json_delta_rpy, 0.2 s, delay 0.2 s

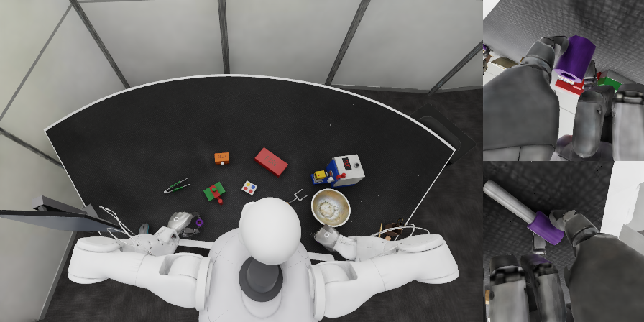R 191 -318 10, 12 -13 -98, -75 -66 -1, 19, tips -49 -83 194, -48 -110 195, -28 -79 95, -8 -80 88, 11 -86 81. L 229 271 42, 7 -49 -87, 99 15 0, 29, tips -49 80 190, -49 121 192, -26 85 90, -5 87 85, 13 92 75. Camera 33 53 1293, 40 2 -92, 6 -100 0

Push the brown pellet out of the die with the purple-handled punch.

{"right": {"position": {"x": -0.2, "y": 0.1, "z": 5.4}, "rotation": {"roll": 0.0, "pitch": 0.0, "yaw": 0.1}, "grip": 0.07}, "left": {"grip": 0.19}}
